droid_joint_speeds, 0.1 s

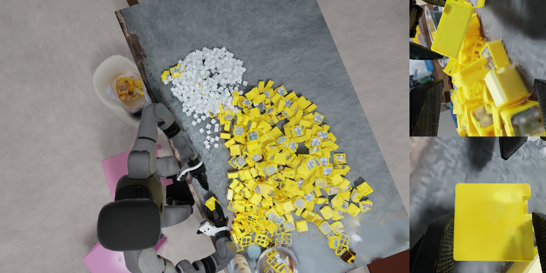R joints -52 -37 58 47 19 -66 66, 225 -35 85, -28 82 -50, 63 55 55, 40. L joints -13 70 -52 -24 58 -7 9, 197 48 80, 45 -81 -38, -8 39 -92, 51. Camera 197 158 1062, 0 9 -100, 100 1 0

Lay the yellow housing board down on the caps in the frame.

[0.54, -0.98, 0.32, -1.55, 0.09, 1.32, -1.47, 0.59, 0.40, -0.13, 0.15, -0.17, -1.02, 0.43, -0.10, 0.37]
